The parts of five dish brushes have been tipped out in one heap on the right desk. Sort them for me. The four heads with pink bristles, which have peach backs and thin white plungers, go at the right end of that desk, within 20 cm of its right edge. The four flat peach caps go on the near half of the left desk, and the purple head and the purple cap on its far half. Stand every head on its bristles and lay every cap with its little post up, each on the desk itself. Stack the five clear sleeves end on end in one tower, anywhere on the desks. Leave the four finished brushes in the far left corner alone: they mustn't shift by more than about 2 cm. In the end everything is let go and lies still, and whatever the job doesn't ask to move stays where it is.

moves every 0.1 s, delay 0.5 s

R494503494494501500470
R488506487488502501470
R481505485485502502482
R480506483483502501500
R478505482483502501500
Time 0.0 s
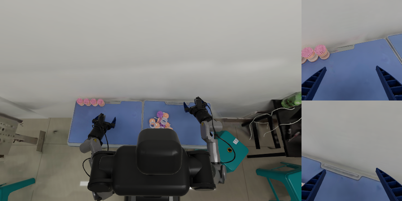C570 R584792355478554581596497528103e597753233 L426797327518556581597501477102e440758211

R479505482483502501500
R479506483483502501500
R480506483483502501500e515490528
R480507482482502501500e519486530
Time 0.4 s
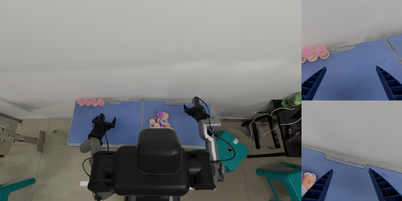C570 R580796349480569569597503524073e596753236 L426797327518556581597501477102e440758211

R483509481481501500500
R481508482482501501500
R485508481482501499500e528464538
R485509480482502499500e519466539
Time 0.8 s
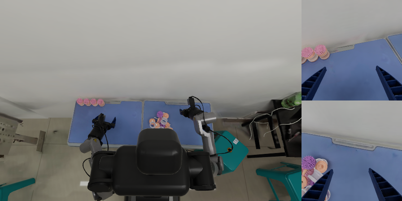C570 R572799340482585550598511518073e596753245 L426797327518556581597501477102e440758211

R486509482482502499500
R485509482482502500500
R484508482482502500500
R486507484483502500500e493482531
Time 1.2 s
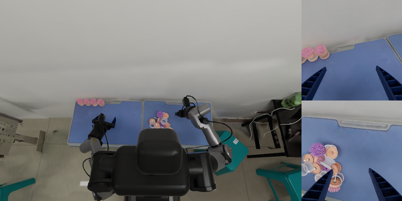C570 R563803331481595525598517510073e605744258 L426797327518556581597501477102e440758211

R489506487486502500500
R492505491489502499500
R494504494494501500500
R495503495496500500500
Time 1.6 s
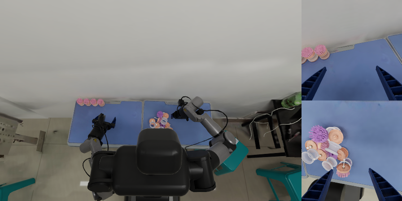C570 R556806322481598499598519502073e608734272 L426797327518556581597501477102e440758211

R494503493494500500500e497490511
R494503494494501500500e497488513
R499502498496501499500
R498502496496501500500
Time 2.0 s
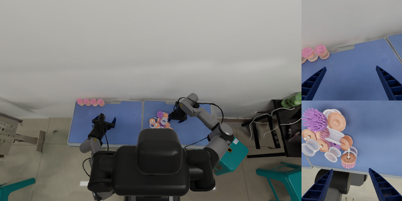C570 R551809316481596481598519495073e604730282 L426797327518556581597501477102e440758211

R495502495495500500500
R495502494495500500500e496490511
R496501497497500500500e499486511
R504501501
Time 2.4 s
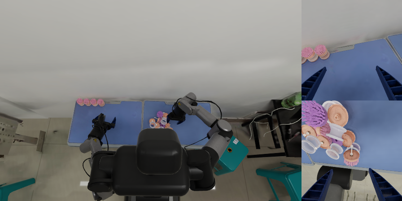C570 R549810314480594474598519493073e602728285 L426797327518556581597501477102e440758211

R502501501
hold
hold
hold
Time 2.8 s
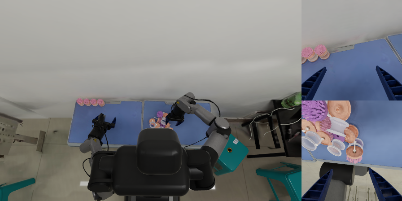C570 R547810311479592468598519491073e600726288 L426797327518556581597501477102e440758211

R500513500498501501500
R499526500496501501500
R497534496496501500500
R495536494497501500500e482509506
R497525494e488503506
R500517495
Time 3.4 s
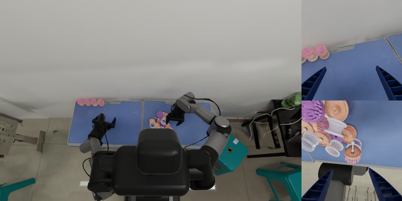C570 R547811312480592467598518491073e599725289 L426797327518556581597501477102e440758211

R497515495
R496514493
R497511494
R498506497499500500460e498498503
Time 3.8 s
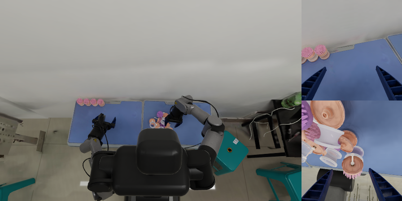C570 R546824310478591463598519489073e593730290 L426797327518556581597501477102e440758211

R499502498499500500460e499496504
R502500501501500500460
R501500501501500500460
R501500499500500500460
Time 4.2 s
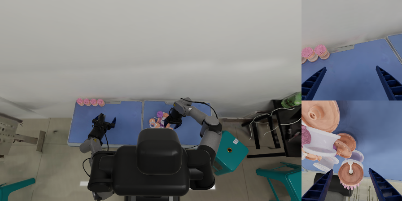C570 R545829309479591464598518489073e591731291 L426797327518556581597501477102e440758211

R500500499499500500460
R500493499
R499486499
R499473501
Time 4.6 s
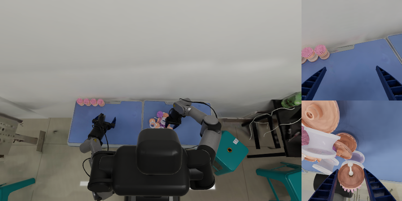C570 R545830308479591463598518488051e590731291 L426797327518556581597501477102e440758211

R500463501
R500475502
R500492501e504490503
Re501495503
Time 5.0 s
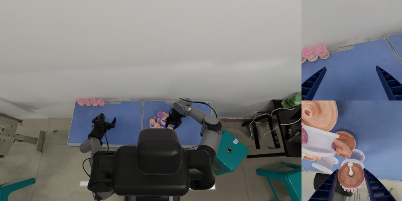C570 R545829308479590463598518488051e591730291 L426797327518556581597501477102e440758211

hold
hold
hold
R509501501507499499490
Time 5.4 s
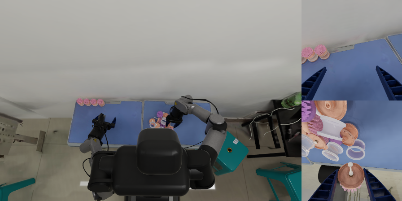C570 R545819308478590463598518488051e596725292 L426797327518556581597501477102e440758211

R518503502513499498490
R526504498515500498490
R528504497517500498490
R529504497518500497490
R528504496518500497490
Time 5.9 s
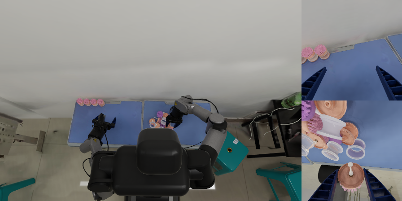C570 R545819309479591465598518489051e598723292 L426797327518556581597501477102e440758211

R528505496517499498490
R528505495517500498490
R528505496517501497490e520501458
R527506494517500497490e517514445
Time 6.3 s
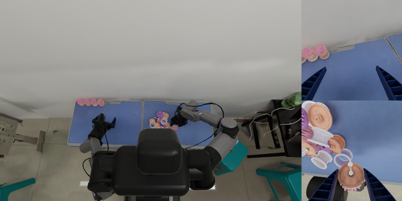C570 R556821311482598489598517493051e611717283 L426797327518556581597501477102e440758211

R527506495517501499490
R529507493517502499490
R530507494517502498490e500517436
R529507493517502498490
